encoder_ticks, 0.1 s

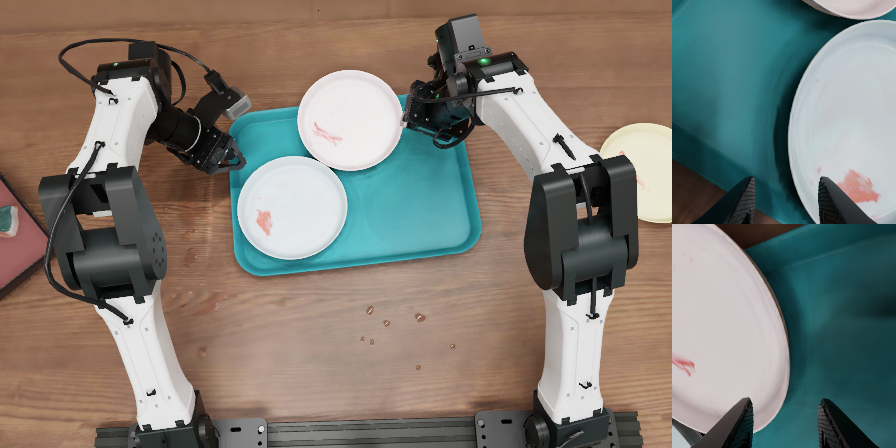R joints 12 131 105 -46 -18 28, 491 -91 74, 22 37 -90, -16 -90 -41, 31. L joints 5 132 107 -68 32 50, 438 205 74, 0 -53 -85, -69 -61 39, 31. Camera 25 33 923, 33 1 -94, -3 -100 -2
2187,3536,3238,1523,1840,2361,31,2105,3554,3260,1279,2408,2617,31

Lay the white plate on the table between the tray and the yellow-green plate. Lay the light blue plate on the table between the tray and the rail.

2188,3538,3239,1524,1839,2362,32,2105,3554,3260,1279,2409,2617,32
